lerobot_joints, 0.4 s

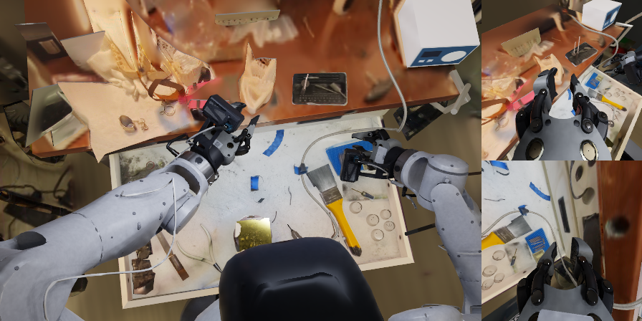R joints -92 -41 100 -123 -72 -56 39, 414 -271 218, 58 41 -70, 81 -20 56, 26. L joints 118 72 -117 -125 -46 8 35, 455 -10 397, 66 -68 -32, -72 -69 -2, 24. Camera 184 41 1275, 20 -3 -98, -13 -99 0
{"right_j1.pos": -92.1, "right_j2.pos": -41.3, "right_j3.pos": 100.4, "right_j4.pos": -123.4, "right_j5.pos": -71.6, "right_j6.pos": -56.2, "right_j7.pos": 39.2, "right_grip.pos": 21, "left_j1.pos": 118.0, "left_j2.pos": 71.8, "left_j3.pos": -117.2, "left_j4.pos": -125.4, "left_j5.pos": -46.4, "left_j6.pos": 8.3, "left_j7.pos": 35.2, "left_grip.pos": 20}

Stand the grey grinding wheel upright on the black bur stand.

{"right_j1.pos": -81.9, "right_j2.pos": -26.4, "right_j3.pos": 76.3, "right_j4.pos": -118.4, "right_j5.pos": -106.0, "right_j6.pos": -53.1, "right_j7.pos": 11.2, "right_grip.pos": 21, "left_j1.pos": 106.5, "left_j2.pos": 57.0, "left_j3.pos": -95.5, "left_j4.pos": -127.0, "left_j5.pos": -27.0, "left_j6.pos": -4.9, "left_j7.pos": 32.4, "left_grip.pos": 20}
